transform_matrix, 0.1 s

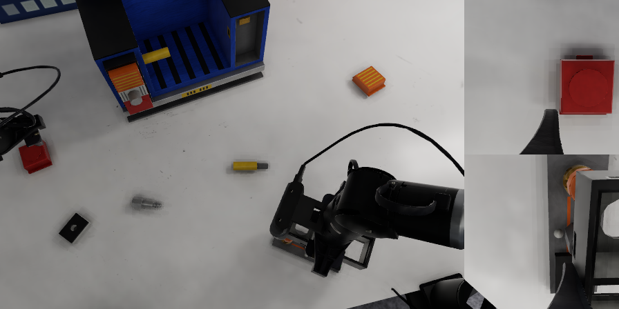R 152 -104 68, -1 0 -100, 79 -61 -1, 52. L 430 375 84, 23 6 -97, 19 -98 -1, 66. Camera 91 66 683, 36 -9 -93, -24 -97 0
right matrix: 0.611 0.792 -0.009 0.152 0.792 -0.611 -0.003 -0.104 -0.008 -0.005 -1.000 0.068; gripper: 0.052
left matrix: 0.953 0.193 0.234 0.430 0.185 -0.981 0.059 0.375 0.241 -0.013 -0.970 0.084; gripper: 0.066

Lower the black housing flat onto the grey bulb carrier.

right matrix: 0.612 0.790 -0.012 0.157 0.790 -0.612 0.004 -0.109 -0.004 -0.012 -1.000 0.064; gripper: 0.040
left gripper: 0.065
